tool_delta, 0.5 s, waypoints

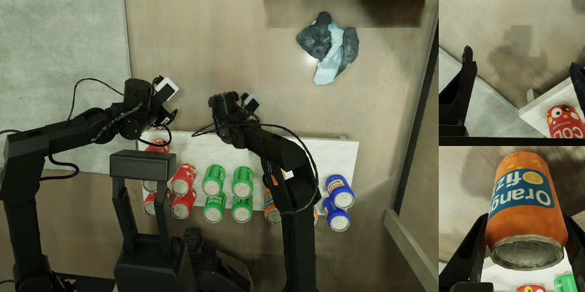R -75 924 -280, -10 99 -13, 71 -2 -70, 66. L -254 824 -198, 10 99 10, 71 0 -71, 87. Camera 1014, -11 92 -37, 99 11 0

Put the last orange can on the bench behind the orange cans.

R534585401510501499459 L500500500500500500502
